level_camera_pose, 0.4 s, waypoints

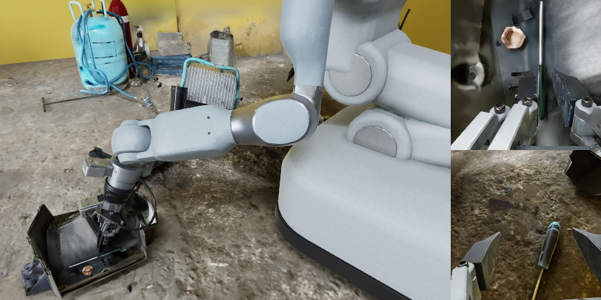R 270 475 1293, -57 68 -45, -62 0 78, 70. L -316 653 610, -36 91 -20, -49 0 87, 17. Camera 690, 0 52 85, 100 0 0
R568619573443568455438500578070 L421663402464591480451500587017

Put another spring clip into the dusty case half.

L423630406461590481455500589017
